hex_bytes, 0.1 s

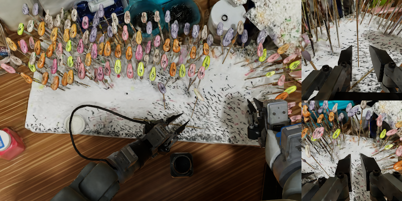R 232 908 231, -14 67 73, 98 0 19, 14. L 89 1086 228, 72 34 60, 64 -1 -77, 25. Camera 1210, 0 97 25, 100 0 0

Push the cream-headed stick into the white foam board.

800800800800800800DB17F67FF7B4800800800C06
